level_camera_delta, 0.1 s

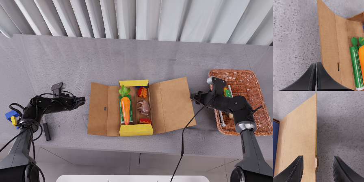R 265 746 389, -40 74 55, 89 46 3, 37. L -244 770 376, 48 75 45, 85 -53 -2, 0. Camera 854, 0 87 49, 100 0 0

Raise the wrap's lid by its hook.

R490504507500500503499 L500500500500500500500
